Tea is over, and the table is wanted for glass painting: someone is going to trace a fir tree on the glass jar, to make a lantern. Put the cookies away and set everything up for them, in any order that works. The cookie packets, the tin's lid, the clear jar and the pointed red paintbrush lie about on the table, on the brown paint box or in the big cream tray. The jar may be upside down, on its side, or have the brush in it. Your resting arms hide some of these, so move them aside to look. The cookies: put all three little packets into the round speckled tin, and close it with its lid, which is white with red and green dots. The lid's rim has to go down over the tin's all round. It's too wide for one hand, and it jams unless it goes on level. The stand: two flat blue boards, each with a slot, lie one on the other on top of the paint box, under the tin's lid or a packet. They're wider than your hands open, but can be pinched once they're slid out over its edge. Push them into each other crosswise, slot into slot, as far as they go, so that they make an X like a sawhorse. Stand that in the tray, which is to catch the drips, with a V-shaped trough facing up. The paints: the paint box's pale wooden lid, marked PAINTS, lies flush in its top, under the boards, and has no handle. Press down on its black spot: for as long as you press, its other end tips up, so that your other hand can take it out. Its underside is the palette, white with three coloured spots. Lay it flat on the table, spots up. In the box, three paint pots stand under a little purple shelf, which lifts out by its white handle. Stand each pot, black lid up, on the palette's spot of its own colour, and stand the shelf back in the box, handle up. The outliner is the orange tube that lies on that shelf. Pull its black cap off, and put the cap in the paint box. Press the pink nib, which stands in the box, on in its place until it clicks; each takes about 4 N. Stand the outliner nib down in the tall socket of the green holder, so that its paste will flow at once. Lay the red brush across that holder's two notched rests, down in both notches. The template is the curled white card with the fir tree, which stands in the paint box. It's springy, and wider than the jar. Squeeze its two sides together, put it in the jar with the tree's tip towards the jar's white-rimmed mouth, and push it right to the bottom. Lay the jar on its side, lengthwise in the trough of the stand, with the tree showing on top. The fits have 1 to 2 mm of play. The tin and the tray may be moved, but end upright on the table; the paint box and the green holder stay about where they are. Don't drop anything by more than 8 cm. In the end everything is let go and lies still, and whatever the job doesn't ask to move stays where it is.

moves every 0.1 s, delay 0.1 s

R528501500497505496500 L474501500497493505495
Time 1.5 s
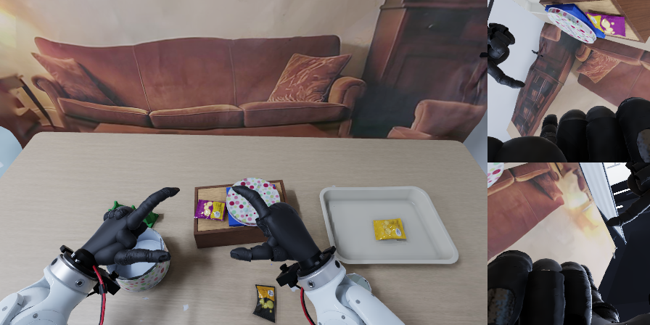C547 R496621324400497503497537407090e581611219 L463621322599514502502471596095e407606205

R556502500494509491500 L448502499494487509495
R570502500492511489500 L435503498493484511500
R569501499492511489500 L436503497493484512500
R568501498493511489500 L436502497492484512500
R568502498493511489500 L436501498492485512500
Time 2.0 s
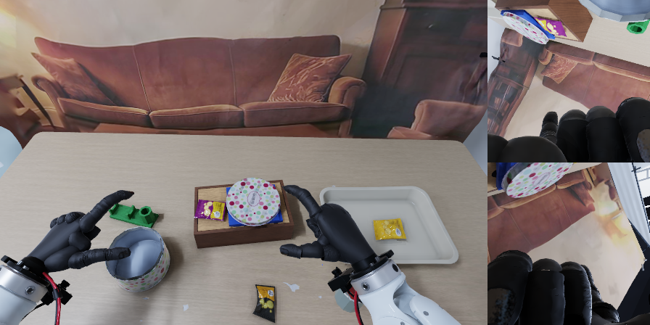C547 R525622324403514518486527405090e595600210 L437623322593530522483481597091e403599196

R569502499492511489500 L436501498493485512500
R569502499492512489500 L435501498493484511500
R569501499493512488500 L436502498493484511500
R568502499492511489500 L436501499493484512500
R569502500492511489500 L436501499493484512500
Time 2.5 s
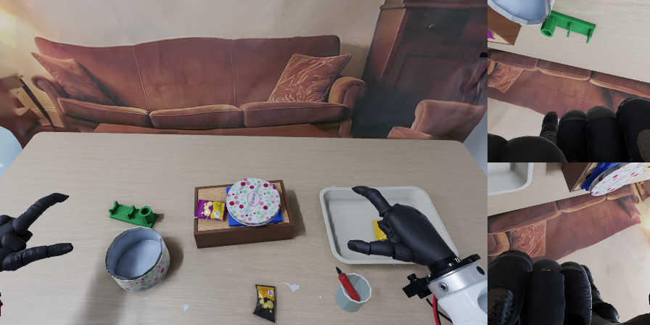C547 R563623324414537535469517406090e606583200 L401625322573554542457488590091e400592190

R570502500492511489500 L437501499493485511500
R571502500492512489500 L462501499496491507500
R572502500493512488500 L486500499498497503500
R571502500493512489500
R572502500492512489500
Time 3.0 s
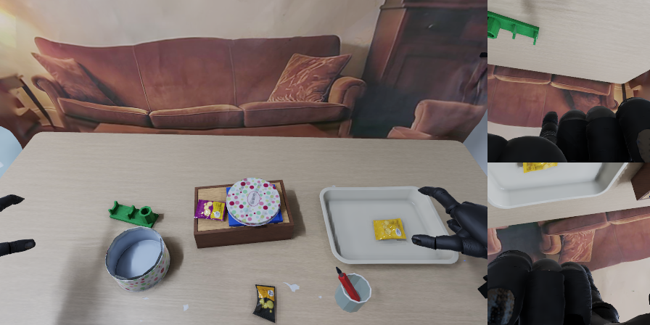C547 R594625324429556544455512411090e608576195 L385625321561563547447489584091e398591190

R543501500495507493500
R515499501499502498500
hold
hold
hold
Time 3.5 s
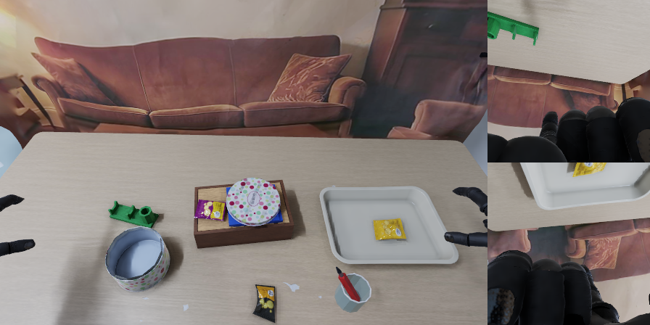C547 R608625324437563546449511415090e609574195 L385625321561564547447489584091e397590192

hold
L527496511496502505460
L554492521491505510460
L575489527493510512469
L575491525495511513489
L576498522496512514495
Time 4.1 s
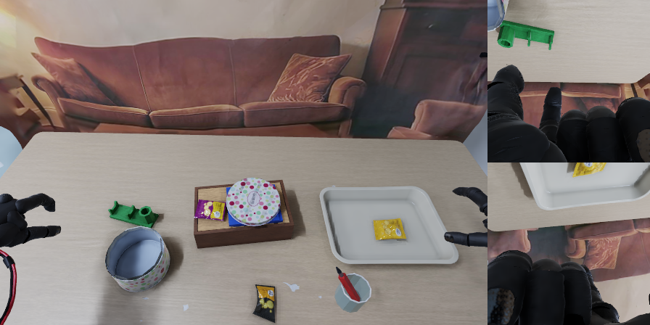C547 R608625324437563546449511415090e609574196 L408623330552578535455490589035e390590203

L577499521498514515500
L577502516501515516500
L577502514504517516500
L579505510506518516500
L577505509507518517500
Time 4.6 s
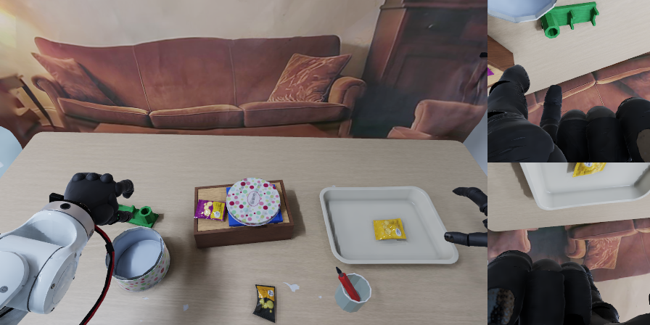C547 R608625324437563546449511415090e609574196 L440623337535590527479479596035e386593225

L578508503510519517500
L577507500513520516500
L577511493514521516500
L575511491516521516500
L574513485518521515500
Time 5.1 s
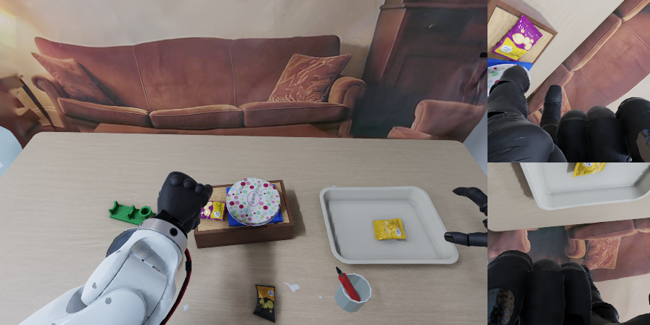C547 R608625324437563546449511415090e609574196 L480626338516589543525455586035e400605238

L573513481519522515500
L571515474520522514500
L568514471522522513500
L566517467522523512500
L563517465522523512500
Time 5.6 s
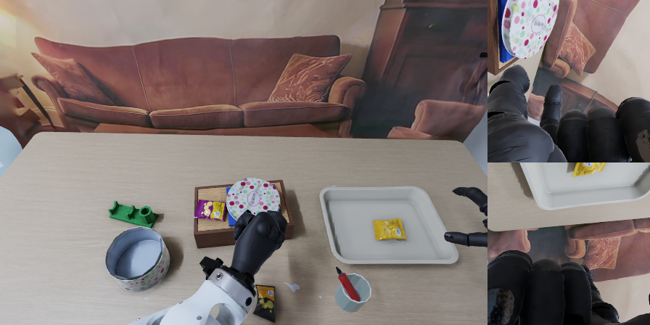C547 R608625324437563546449511415090e609574196 L512630327517573567561439551035e411611242

L559519460523524511500
L557520457524525509500
L554522455524524509500
L553522455524524509500
L532515473514515506500
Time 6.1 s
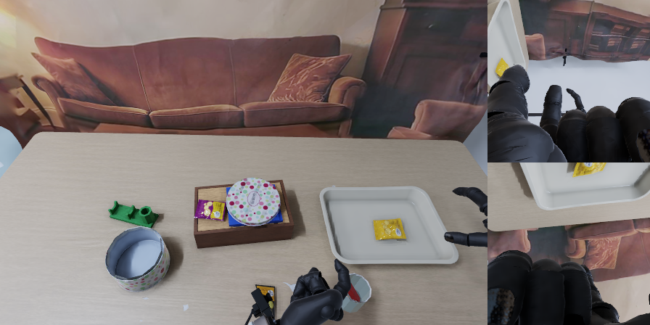C547 R608625324437563546449511415090e609574196 L541637306539544581580441493035e420613246

L510508492504504503500e505498510
Le500498507
L501500498
hold
hold
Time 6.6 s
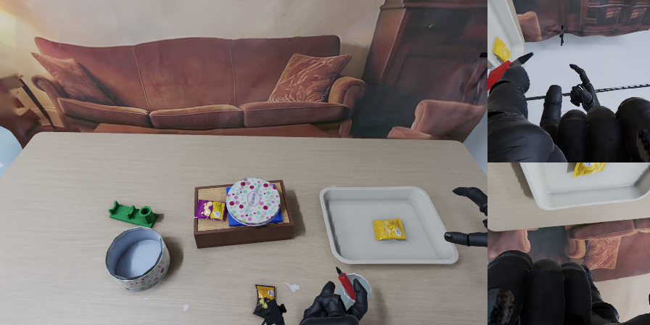C547 R608625324437563546449511415090e609574196 L546640302544539581581445482035e425613250

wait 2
L507511508500498500500
L513523516500494500500
L510518513500495501500
L507517512e517498513
L507519515e520496517
L508515510501501501489
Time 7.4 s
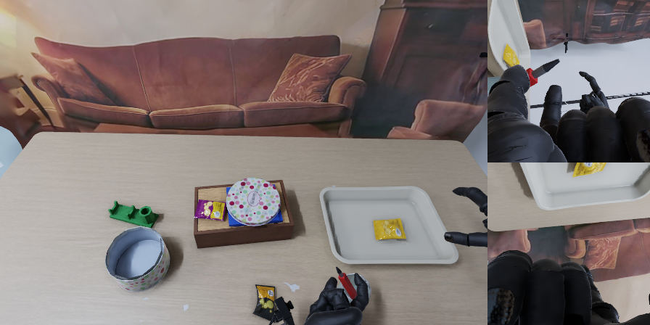C547 R608625324437563546449511415090e609574196 L550647308540539583582444487035e433614252

L504510503500500501489
L504507499500500500484
L505506499500500500490e509497507
L503505499500500500484e505497507
L502502499501501501488
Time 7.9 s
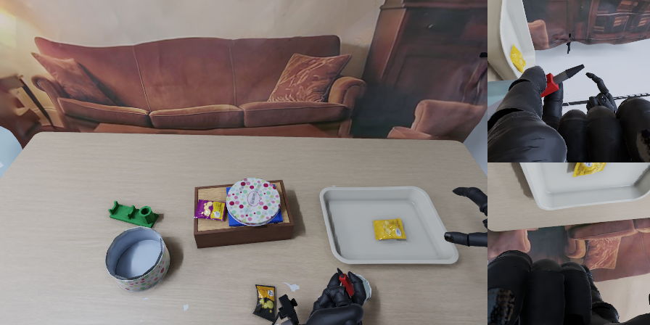C547 R608625324437563546449511415090e609574196 L552651309539539583582444487012e439613255

L501501500500501500494
L500501500500500500494
L500501499500500500494
L497487501
L494474502
